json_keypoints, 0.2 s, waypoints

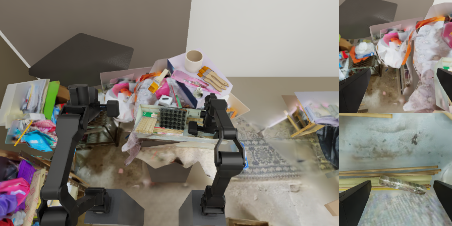R 306 -229 -20, -12 3 -99, -10 -99 -2, 79. L 352 236 190, 73 1 -68, 1 -100 -1, 86. Camera -82 -47 864, 51 0 -86, 2 -100 1
{"right": {"points": [320.7, -232.9, 99.3, 311.2, -179.8, -18.8, 301.2, -278.4, -20.7]}, "left": {"points": [264.2, 234.8, 271.7, 352.5, 183.0, 189.7, 351.7, 289.0, 190.3]}}

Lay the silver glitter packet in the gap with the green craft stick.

{"right": {"points": [320.5, -233.0, 95.2, 311.2, -179.7, -22.9, 300.8, -278.6, -24.8]}, "left": {"points": [264.3, 234.8, 271.8, 352.5, 183.0, 189.7, 351.7, 289.0, 190.3]}}
